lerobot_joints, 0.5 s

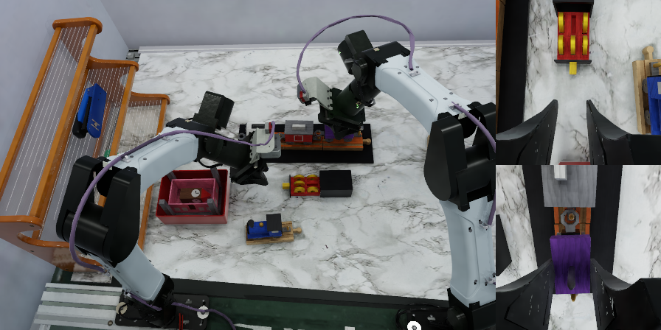R joints 23 128 114 -62 -24 -65, 426 -75 69, 1 47 -88, 100 1 2, 38. L joints -20 96 60 -30 46 58, 299 93 71, 3 -77 -63, -100 -5 1, 30. Camera -128 5 865, 49 14 -86, 8 -99 -12
{"right_j1.pos": 22.8, "right_j2.pos": 128.4, "right_j3.pos": 114.1, "right_j4.pos": -61.8, "right_j5.pos": -24.3, "right_j6.pos": -65.2, "right_grip.pos": 45, "left_j1.pos": -19.5, "left_j2.pos": 95.6, "left_j3.pos": 59.6, "left_j4.pos": -29.8, "left_j5.pos": 46.0, "left_j6.pos": 57.8, "left_grip.pos": 35}

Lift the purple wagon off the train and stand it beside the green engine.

{"right_j1.pos": 18.2, "right_j2.pos": 124.5, "right_j3.pos": 121.2, "right_j4.pos": -70.2, "right_j5.pos": -19.2, "right_j6.pos": -55.3, "right_grip.pos": 0, "left_j1.pos": -19.5, "left_j2.pos": 95.6, "left_j3.pos": 59.6, "left_j4.pos": -29.8, "left_j5.pos": 46.0, "left_j6.pos": 57.8, "left_grip.pos": 35}
